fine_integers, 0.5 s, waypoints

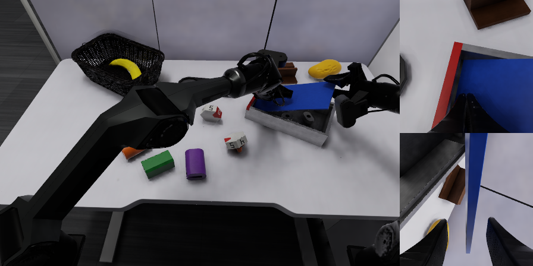R 425 -311 122, 79 45 -41, 21 43 88, 36. L 467 -151 51, 61 -18 -77, -29 -96 0, 0. Camera -93 16 536, 63 4 -77, 5 -100 -1
42468,-31142,12171,8382,20300,11208,3608,46670,-15136,5122,28409,-4159,10199,0

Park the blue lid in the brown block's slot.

42503,-31147,12137,8418,20299,11181,0,46296,-14966,4243,28666,-4174,9865,0
